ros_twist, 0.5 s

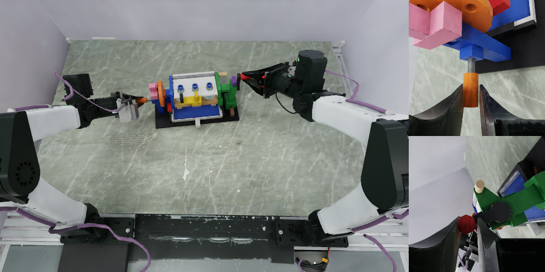R 446 -129 156, 70 57 -43, -45 -11 -89, 19. L 401 217 80, 42 -82 -39, -76 -9 -65, 17. Camera 1 -1 720, 39 1 -92, 1 -100 0

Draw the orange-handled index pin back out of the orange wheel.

right_twist: {linear: {x: 0.000, y: 0.000, z: 0.000}, angular: {x: 0.00, y: 0.00, z: 0.00}}
right_gripper: {position: 0.012}
left_twist: {linear: {x: -0.001, y: -0.001, z: 0.000}, angular: {x: 0.00, y: 0.00, z: 0.00}}
left_gripper: {position: 0.013}
